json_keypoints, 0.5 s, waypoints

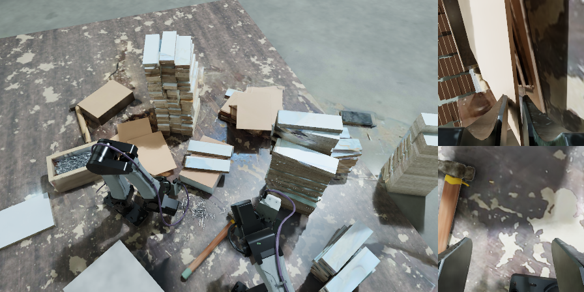R 153 -193 201, 63 8 -77, 14 -99 1, 70. L 154 328 37, 71 58 -40, -30 -27 -91, 13. Camera -178 -267 1103, 48 33 -81, 58 -82 1
{"right": {"points": [78.0, -202.4, 293.8, 147.0, -148.2, 200.5, 159.6, -236.9, 201.4]}, "left": {"points": [69.1, 258.3, 85.8, 148.9, 323.7, 22.3, 158.8, 332.4, 52.1]}}

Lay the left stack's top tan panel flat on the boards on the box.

{"right": {"points": [78.1, -202.6, 294.1, 147.0, -147.9, 200.8, 159.9, -237.4, 201.6]}, "left": {"points": [70.0, 262.3, 110.6, 151.0, 333.5, 57.0, 157.9, 336.7, 75.5]}}
